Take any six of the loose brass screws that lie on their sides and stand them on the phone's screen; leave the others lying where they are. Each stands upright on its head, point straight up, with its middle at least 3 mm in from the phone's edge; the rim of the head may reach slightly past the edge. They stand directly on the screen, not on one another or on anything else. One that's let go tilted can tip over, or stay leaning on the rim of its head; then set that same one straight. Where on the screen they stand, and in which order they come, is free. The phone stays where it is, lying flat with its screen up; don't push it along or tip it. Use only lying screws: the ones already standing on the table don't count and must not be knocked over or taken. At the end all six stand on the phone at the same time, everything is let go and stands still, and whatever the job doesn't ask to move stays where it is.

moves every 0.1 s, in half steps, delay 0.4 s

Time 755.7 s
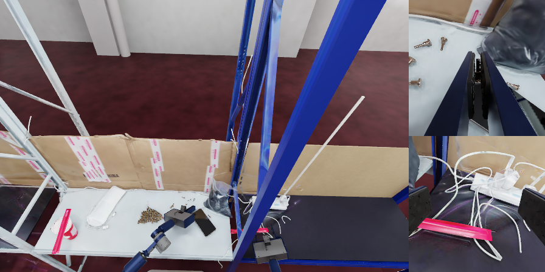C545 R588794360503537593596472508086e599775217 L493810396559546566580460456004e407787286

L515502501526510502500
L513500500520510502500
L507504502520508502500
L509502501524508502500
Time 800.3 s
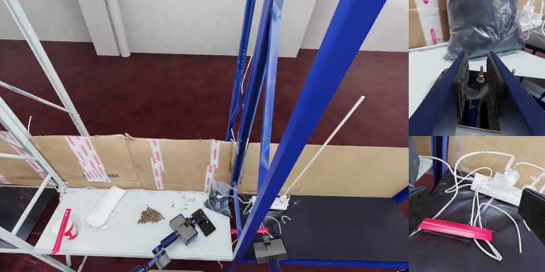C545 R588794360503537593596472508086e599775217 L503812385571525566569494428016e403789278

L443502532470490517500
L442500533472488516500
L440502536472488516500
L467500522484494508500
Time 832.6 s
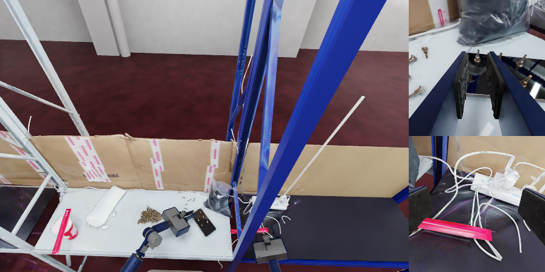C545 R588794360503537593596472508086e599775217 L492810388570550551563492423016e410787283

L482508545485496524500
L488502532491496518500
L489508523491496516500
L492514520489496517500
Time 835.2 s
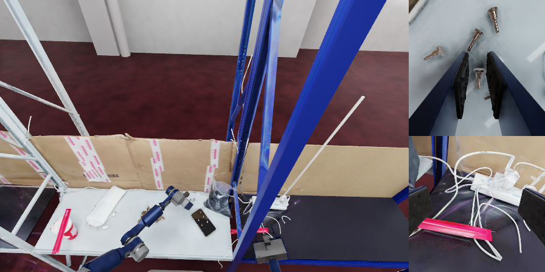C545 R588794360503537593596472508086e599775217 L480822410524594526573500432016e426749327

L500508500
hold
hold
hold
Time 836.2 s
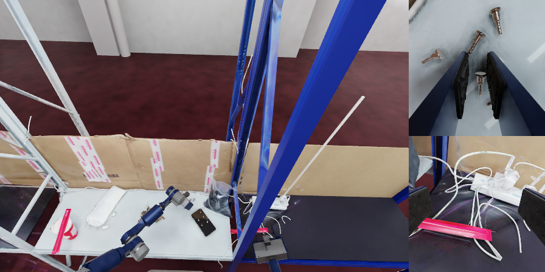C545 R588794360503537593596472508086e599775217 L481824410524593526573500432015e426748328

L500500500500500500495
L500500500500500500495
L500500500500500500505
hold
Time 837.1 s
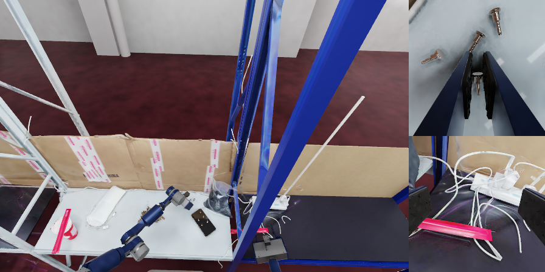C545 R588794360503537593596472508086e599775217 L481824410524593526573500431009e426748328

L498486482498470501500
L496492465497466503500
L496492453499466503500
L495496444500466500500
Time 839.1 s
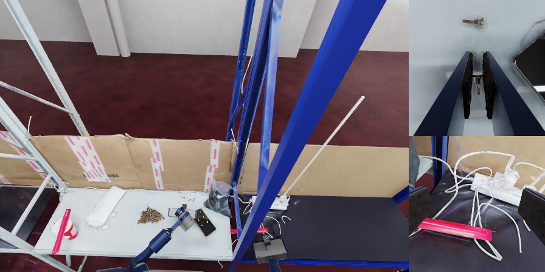C545 R588794360503537593596472508086e599775217 L478821389502593536600500492009e435767306

hold
hold
hold
L500496500500500500514
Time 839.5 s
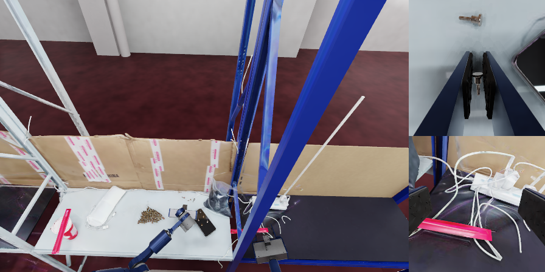C545 R588794360503537593596472508086e599775217 L479823389503593536600500492009e435767306

L500494500500500500510
L500484500
L500476500
L499482492487502500500
L499490484472502499500
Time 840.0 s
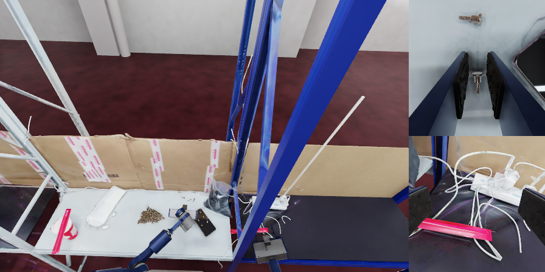C545 R588794360503537593596472508086e599775217 L479823389503593536600500492018e435767306

L500486481470500498500
L499484479472500499500
L501488485483500500500
L500490489480502498500
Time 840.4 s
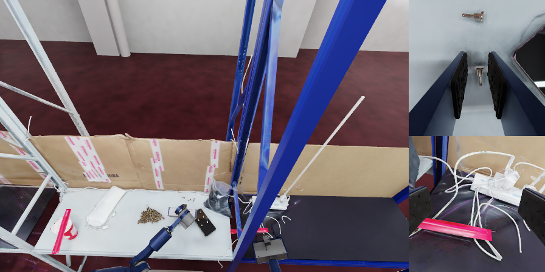C545 R588794360503537593596472508086e599775217 L478821387502596529600500492019e436764308

L499492485472502499500
L499494492483500500500
L502490506500544500500
L503498501502590499500
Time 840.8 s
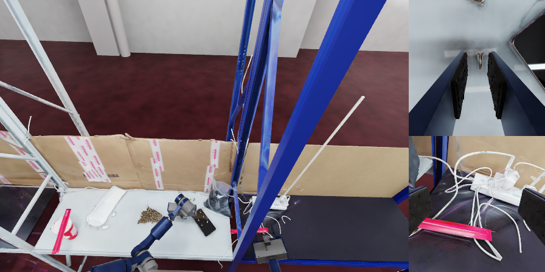C545 R588794360503537593596472508086e599775217 L478818383503599510600498492019e438754316

L500500500502598499500
L499502498504598501500
L500500500504600501500
L499502498503600501500
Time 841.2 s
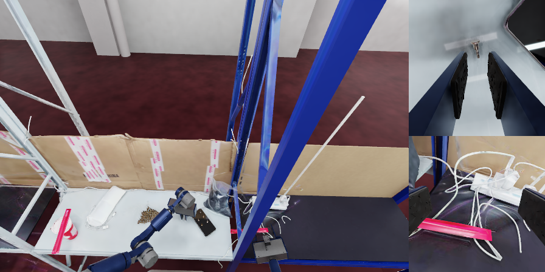C545 R588794360503537593596472508086e599775217 L478817381503600500594497467019e438747322

L500500500502598499500
L498500501504596499500
L498498501504598499500
L500500500503598501500
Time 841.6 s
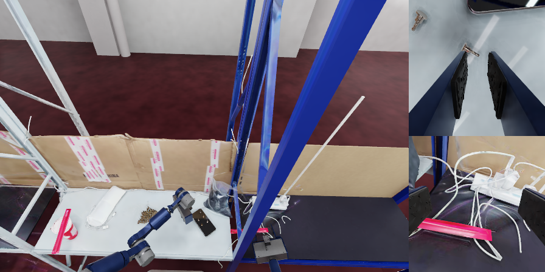C545 R588794360503537593596472508086e599775217 L478817381503600499543498410019e434747324

L500502500503600501500
L498500501504598499500
L500500500504598499500
L500500500504598501500
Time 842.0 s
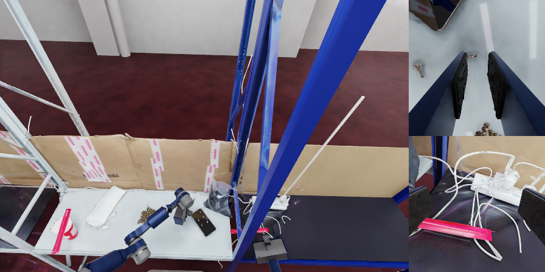C545 R588794360503537593596472508086e599775217 L478817381503600499467500405019e430747327

L498500501504598501500
L498500501503598501500
L500504500502554499500
L501508502500510500500e502506495
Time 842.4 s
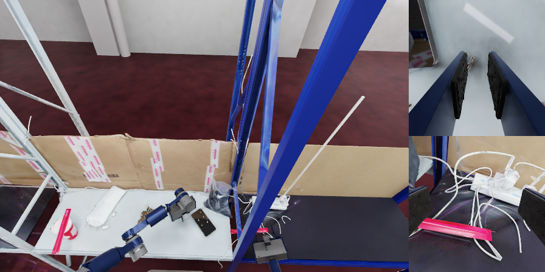C545 R588794360503537593596472508086e599775217 L478818381503600499410502456019e427745330

L498512501e508506493
L502510499
L502510499
L499508498
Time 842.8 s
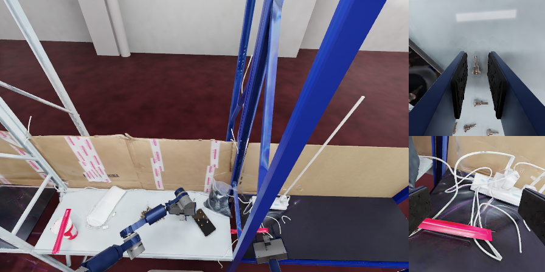C545 R588794360503537593596472508086e599775217 L477818382503600500400503508019e425744331

hold
hold
hold
hold
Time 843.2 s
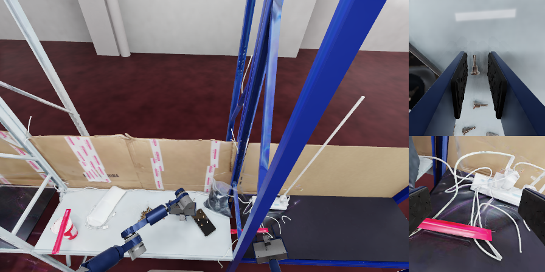C545 R588794360503537593596472508086e599775217 L478819382502600500400502508019e426744331

L503508501500494500500
L505514502500492500500
L503514501500492500500
L503510501501494497500
L502506499
L499508498
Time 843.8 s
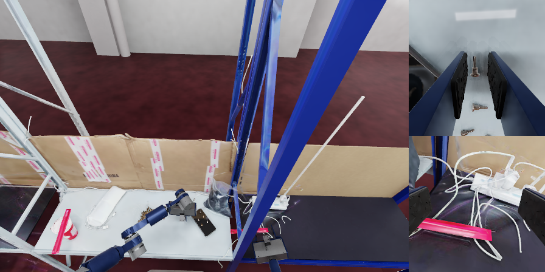C545 R588794360503537593596472508086e599775217 L478821382502600500400502506019e426744330

L500510500
L500512500
L500508500
hold
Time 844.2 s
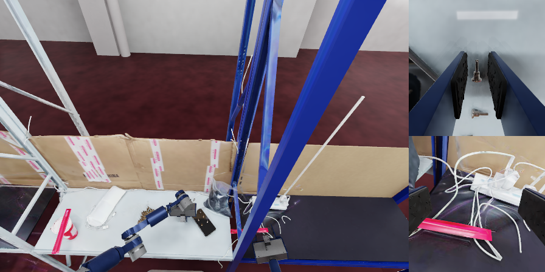C545 R588794360503537593596472508086e599775217 L478823382504600500400504503019e426745330

hold
hold
hold
L500500500500498500495
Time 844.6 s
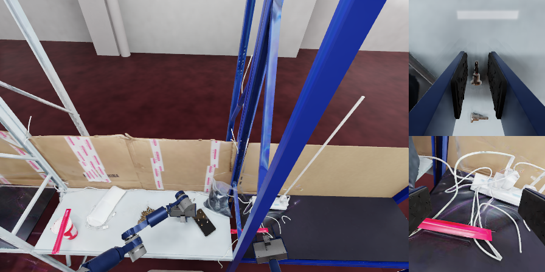C545 R588794360503537593596472508086e599775217 L478825382504600500400504502019e426746330

L500500500500498500495
L500500500500500500492
L500500500500500500492
L500500500500500500495
L500500500498500501495
hold
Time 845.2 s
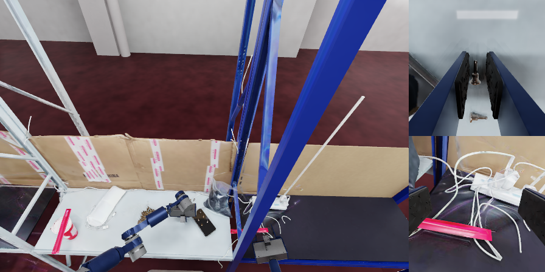C545 R588794360503537593596472508086e599775217 L478825382503600501400503502013e427746330

hold
hold
L500500500500500500505
hold
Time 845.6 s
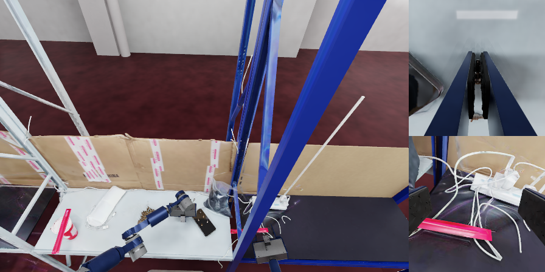C545 R588794360503537593596472508086e599775217 L478825382503600500400503502004e427745330

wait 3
L500484500
L498468501
L498476501506486494500
L501488502510472486500
L503490503511468482500
L499496498509468482500
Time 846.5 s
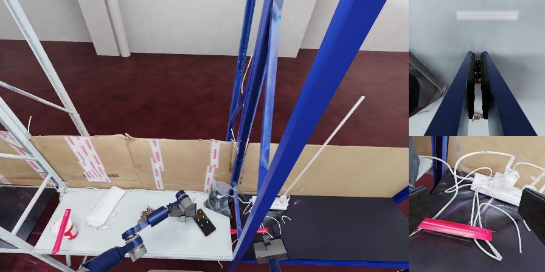C545 R588794360503537593596472508086e599775217 L478823382503600500400503502004e426746329

L501494502509470482500
L505492502506470481500
L505492502504470482500
L505492502504470480500
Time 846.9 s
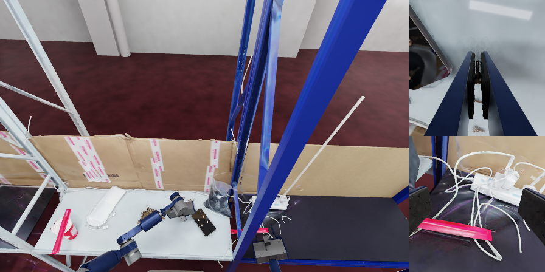C545 R588794360503537593596472508086e599775217 L480819383514599509403515483004e419755327

L508494504505470477500
L507494502503470478500
L508494504501470478500
L510494503503470478500
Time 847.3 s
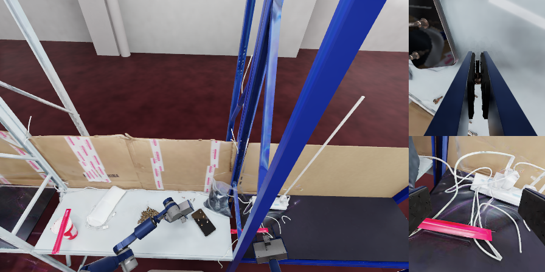C545 R588794360503537593596472508086e599775217 L481817383525595518413530462004e414765321

L510494503502472476500
L510494503500472475500
L510494505498472475500
L510498503498472475500
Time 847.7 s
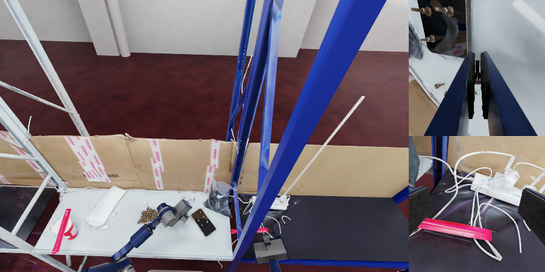C545 R588794360503537593596472508086e599775217 L483815384535590527430545444004e412772313

L510496505500472475500
L510496505498474475500
L511496502497474473500
L511496502496474472500
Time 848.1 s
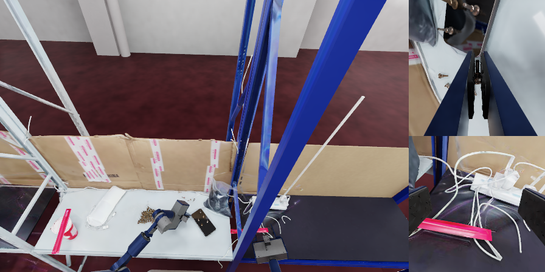C545 R588794360503537593596472508086e599775217 L485813385545582536454556431004e413778303

L510498505496476472500
L510496505496476472500
L511498502496476472500
L511500502496478470500
